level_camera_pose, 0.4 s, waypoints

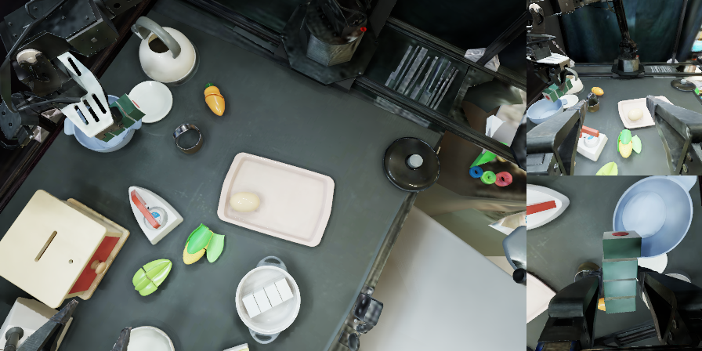R -271 558 238, 0 100 0, -58 0 82, 35. L -203 437 -79, 40 2 92, 92 -1 -40, 68. Camera 698, 0 97 23, 100 0 0
R432640310500600500442500582035 L449609230540502592592499460068

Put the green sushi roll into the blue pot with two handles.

R419642315501600501445500583027
